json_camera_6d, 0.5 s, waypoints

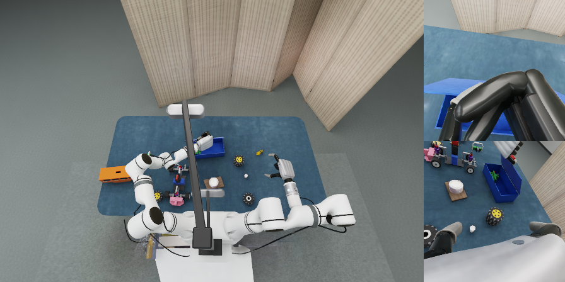R 313 136 1111, -72 -9 69, 25 -96 13, 98, tips -5 66 147, -11 154 152, -14 79 81, -30 80 71, -46 83 61. L -49 -26 1279, -12 -31 94, 98 -16 7, 26, tips 0 91 123, 21 117 147, 18 80 81, 34 81 71, 54 79 71. Camera 1288, -1 -48 -88
{"right": {"position": [0.313, 0.136, 1.111], "rotation": [-0.650, -0.266, -0.712, 0.248, -0.960, 0.132], "gripper": 0.098, "thumb": [-0.005, 0.066, 0.147], "index": [-0.011, 0.154, 0.152], "middle": [-0.014, 0.079, 0.081], "ring": [-0.030, 0.080, 0.071], "little": [-0.046, 0.083, 0.061]}, "left": {"position": [-0.049, -0.026, 1.279], "rotation": [-0.130, -0.937, -0.324, 0.985, -0.160, 0.067], "gripper": 0.026, "thumb": [0.000, 0.091, 0.123], "index": [0.021, 0.117, 0.147], "middle": [0.018, 0.080, 0.081], "ring": [0.034, 0.081, 0.071], "little": [0.054, 0.079, 0.071]}}

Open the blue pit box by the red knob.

{"right": {"position": [0.313, 0.136, 1.111], "rotation": [-0.650, -0.266, -0.712, 0.248, -0.960, 0.132], "gripper": 0.098, "thumb": [-0.005, 0.066, 0.147], "index": [-0.011, 0.154, 0.152], "middle": [-0.014, 0.079, 0.081], "ring": [-0.030, 0.080, 0.071], "little": [-0.046, 0.083, 0.061]}, "left": {"position": [-0.053, -0.075, 1.294], "rotation": [-0.122, -0.935, -0.333, 0.986, -0.153, 0.068], "gripper": 0.019, "thumb": [0.000, 0.091, 0.123], "index": [0.021, 0.117, 0.147], "middle": [0.018, 0.080, 0.081], "ring": [0.033, 0.081, 0.071], "little": [0.054, 0.079, 0.071]}}
